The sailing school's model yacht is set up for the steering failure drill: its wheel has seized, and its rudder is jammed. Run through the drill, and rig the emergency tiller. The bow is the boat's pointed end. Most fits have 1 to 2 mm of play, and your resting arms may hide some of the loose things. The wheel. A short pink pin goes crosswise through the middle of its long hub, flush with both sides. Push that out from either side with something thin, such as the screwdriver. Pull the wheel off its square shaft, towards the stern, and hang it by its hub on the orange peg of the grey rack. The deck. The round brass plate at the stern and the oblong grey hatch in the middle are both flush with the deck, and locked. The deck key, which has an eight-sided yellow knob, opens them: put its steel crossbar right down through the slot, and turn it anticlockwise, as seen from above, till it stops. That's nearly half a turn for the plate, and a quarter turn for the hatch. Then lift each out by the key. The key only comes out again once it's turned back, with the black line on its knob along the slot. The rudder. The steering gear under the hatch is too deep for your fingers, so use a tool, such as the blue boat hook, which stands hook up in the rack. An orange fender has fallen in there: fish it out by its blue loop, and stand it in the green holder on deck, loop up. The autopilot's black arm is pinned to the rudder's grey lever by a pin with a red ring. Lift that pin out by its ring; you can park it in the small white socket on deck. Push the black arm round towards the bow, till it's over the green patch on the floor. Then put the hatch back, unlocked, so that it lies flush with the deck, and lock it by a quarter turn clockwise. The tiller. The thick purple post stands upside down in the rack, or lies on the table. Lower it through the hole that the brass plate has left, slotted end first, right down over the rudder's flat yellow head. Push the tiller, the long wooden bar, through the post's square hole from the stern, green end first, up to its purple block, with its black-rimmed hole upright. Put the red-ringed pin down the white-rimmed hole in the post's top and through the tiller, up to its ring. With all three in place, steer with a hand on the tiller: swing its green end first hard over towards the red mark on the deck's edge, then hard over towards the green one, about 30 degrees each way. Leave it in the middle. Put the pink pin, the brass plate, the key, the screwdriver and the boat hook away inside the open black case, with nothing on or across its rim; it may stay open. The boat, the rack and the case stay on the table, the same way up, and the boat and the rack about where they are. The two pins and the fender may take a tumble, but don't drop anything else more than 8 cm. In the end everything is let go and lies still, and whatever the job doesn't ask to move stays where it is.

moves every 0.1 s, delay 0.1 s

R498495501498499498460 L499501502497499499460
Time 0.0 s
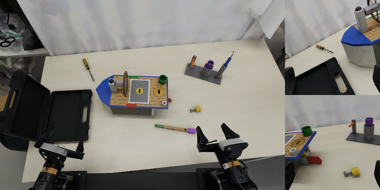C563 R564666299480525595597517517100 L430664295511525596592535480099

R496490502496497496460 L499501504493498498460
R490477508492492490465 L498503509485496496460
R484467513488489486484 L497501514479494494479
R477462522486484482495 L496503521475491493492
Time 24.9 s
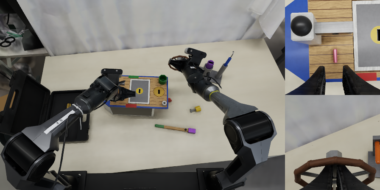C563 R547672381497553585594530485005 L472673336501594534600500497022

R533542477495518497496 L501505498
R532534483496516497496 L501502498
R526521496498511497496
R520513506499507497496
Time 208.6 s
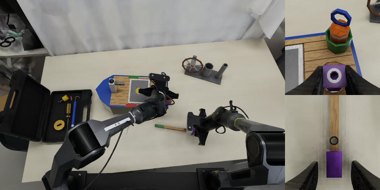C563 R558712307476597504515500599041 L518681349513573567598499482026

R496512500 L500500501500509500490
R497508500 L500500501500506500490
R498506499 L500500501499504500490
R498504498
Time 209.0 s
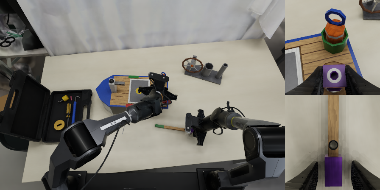C563 R558715307476597505516499599041 L518681349518573566597500475026

R499503498
R499503498
R499503498
R499502499
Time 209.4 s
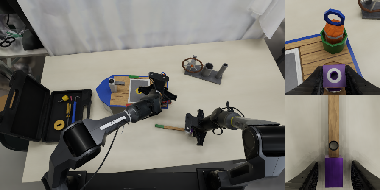C563 R557715307476597504515500599041 L518681349518574565596499473026

hold
R500501499499500500460
R500500500499500500460
R500500500500500500475
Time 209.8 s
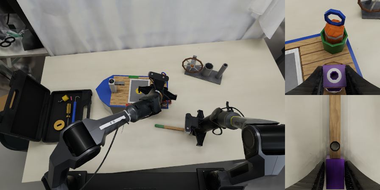C563 R557716306476597503516500599022 L518681349519574565596499473026

R500500500500500500481
R500500500500500500481
R500500500500500500481
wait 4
R500497500 L500500500500500500515
R500495500 L500500500500500500515
R501488501 L500500500500500500512
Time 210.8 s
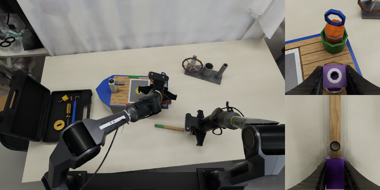C563 R557716306476597503516501599020 L518681350519574565596499473039

R503481501
R514472503501501500490 L501496495
R525466504 L501492493
R538462503501503499490 L498483488500502500500
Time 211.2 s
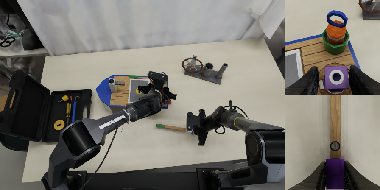C563 R559710306475597502516502599020 L518680350519574565596499473039

R546459502501503499490 L495474483500503500500
R547459503501504499490 L494473481501512501500
R546459504501503499490 L494477480501520501500
R537460511502503499490 L497484481501531501500
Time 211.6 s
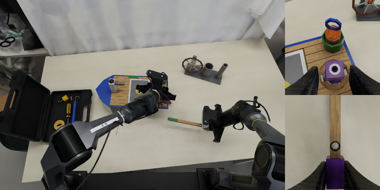C563 R575697308475597504523502597020 L517672344526573563593499462039

R530462517502503498490 L498489483501534500500
R518474513 L500492489502527500500
R510476519502502498490 L501492489502526499500
R505475527502503499490 L501493488502525499500
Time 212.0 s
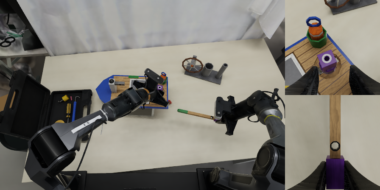C563 R581688314476597506525500597020 L516670340545574550575499434039

R503480523501503499490 L501493489502522499500
R499483523501503499490 L501492488502526499500
R495485524500503499490 L500494485501531499500
R491486524500503499490 L499498482501534500500
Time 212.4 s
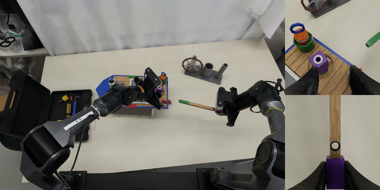C563 R581682321477597508528498596020 L516668338556573539557499418039

R488488522500503499490 L501499482501533499500
R484494515 L503504485501529499500
R482497511 L503511486500525499500
R481499509499501500490 L503515489499519499500
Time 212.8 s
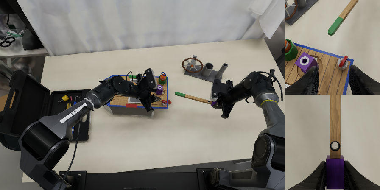C563 R576680327477597508530499595020 L515669333566572519526501404039

R482499510 L503515490499515499500
R483499511 L503509493499509499500
R483499512 L504504495498506499500
R486498511501501500490 L504500496498504499500
